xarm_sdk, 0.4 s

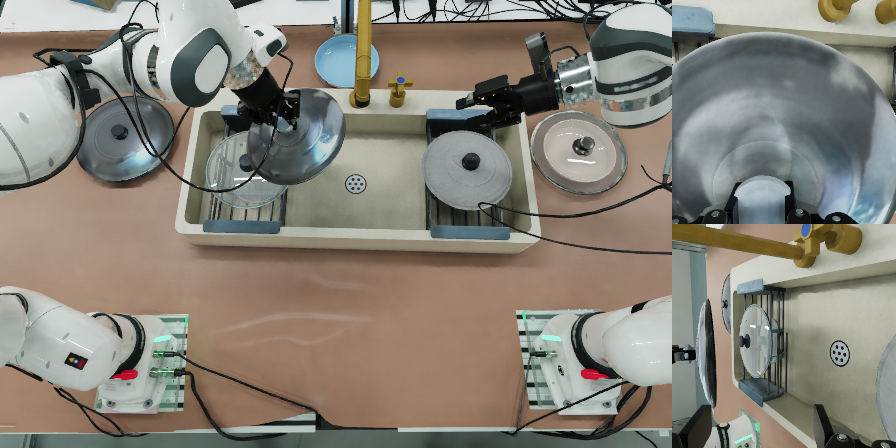R 446 -228 316, 5 84 -53, -2 -53 -84, 74. L 438 147 298, -1 -30 -95, -3 -95 30, 32. Camera -38 30 1035, 32 1 -95, 0 -100 -2
right.set_servo_cartesian([446.1, -227.9, 315.6, -122.3, -0.4, -3.0])
right.set_gripper_position(710)
left.set_servo_cartesian([437.7, 147.3, 297.7, 162.7, 0.0, -1.8])
left.set_gripper_position(304)

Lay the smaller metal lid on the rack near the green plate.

right.set_servo_cartesian([447.4, -299.6, 297.0, -131.7, 0.0, -2.4])
right.set_gripper_position(709)
left.set_servo_cartesian([443.0, 214.3, 268.5, 173.3, 0.9, -2.3])
left.set_gripper_position(2)
